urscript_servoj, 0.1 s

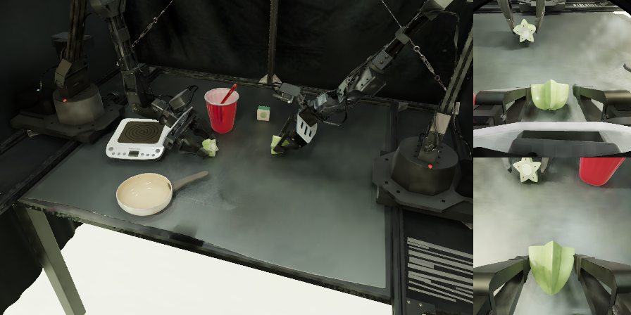R joints -12 -1 61 -34 -16 22, 36 -123 41, -1 70 -72, 100 3 1, 44. L joints -3 23 59 2 -59 0, -16 54 24, -5 -92 -38, -100 6 0, 54. Camera -789 -276 617, 76 25 -60, 31 -95 0
servoj([-0.2057, -0.0133, 1.0692, -0.5888, -0.2753, 0.3799]) # right
rq_move(47) # right
servoj([-0.0477, 0.4078, 1.0272, 0.0277, -1.0232, -0.0004]) # left
rq_move(4) # left

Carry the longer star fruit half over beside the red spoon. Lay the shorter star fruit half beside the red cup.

rq_move(80) # right
servoj([-0.0500, 0.3991, 1.0312, 0.0264, -1.0162, 0.0045]) # left
rq_move(0) # left
